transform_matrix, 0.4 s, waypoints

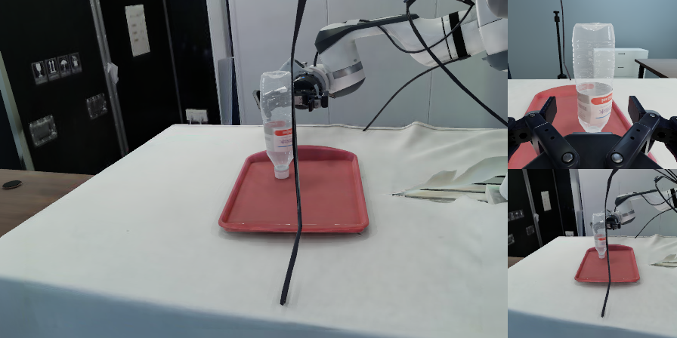R 473 -174 138, 3 100 1, 100 -3 0, 88. Camera 244 767 391, 30 -87 -38, -95 -30 -8
matrix: 0.000 1.000 0.027 0.473 -0.006 -0.027 1.000 -0.174 1.000 0.000 0.006 0.138; gripper: 0.088

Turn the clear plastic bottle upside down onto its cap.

done
